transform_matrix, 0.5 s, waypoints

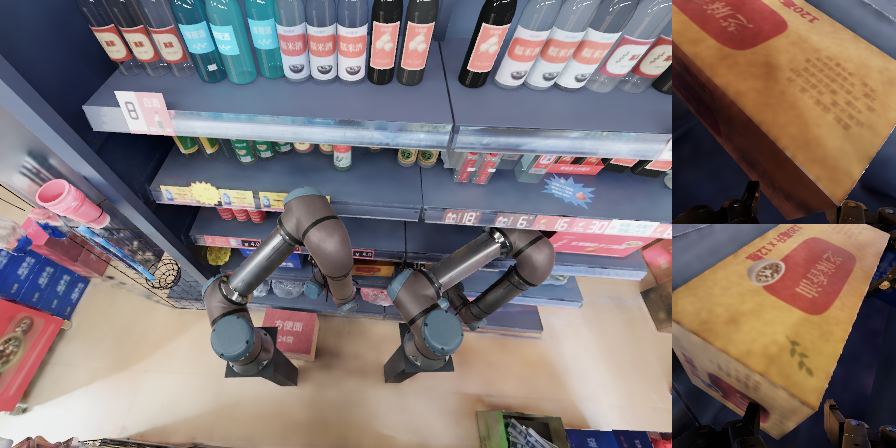R 434 -270 -524, 85 50 -17, -12 49 86, 54. L 473 -9 -524, 81 -35 -47, -8 73 -68, 54. Camera -196 -11 729, 55 1 -83, -2 -100 -2
right matrix: -0.510 -0.120 0.852 0.434 0.713 0.495 0.497 -0.270 -0.481 0.861 -0.167 -0.524; gripper: 0.054
left matrix: -0.577 -0.082 0.813 0.473 -0.592 0.727 -0.346 -0.009 -0.563 -0.681 -0.468 -0.524; gripper: 0.054

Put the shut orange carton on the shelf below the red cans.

right matrix: -0.525 -0.123 0.842 0.428 0.705 0.492 0.511 -0.276 -0.477 0.862 -0.172 -0.526
left matrix: -0.582 -0.073 0.810 0.471 -0.597 0.714 -0.365 -0.009 -0.552 -0.696 -0.459 -0.520
